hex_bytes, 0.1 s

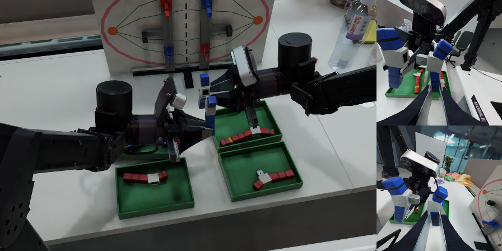R 34 539 491, -98 9 -15, -17 -20 97, 16. L 34 564 425, 98 14 14, 17 -24 -95, 16. Camera 715, 0 79 61, 100 0 0

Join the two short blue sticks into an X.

800800800800800800FFF7FC7DE7FC800800800FFF
